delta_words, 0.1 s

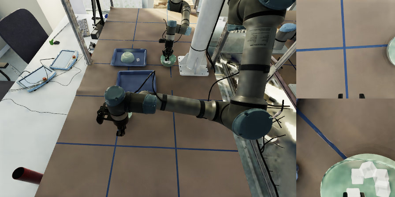R 173 928 1125, -9 89 -44, 74 35 57, 21. L -132 750 340, -3 100 0, 9 0 100, 29. Camera 999, 0 81 59, 100 0 0

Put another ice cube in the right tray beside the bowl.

R left 9 up 23 away 5 tipaway 0 close 21 L open 1
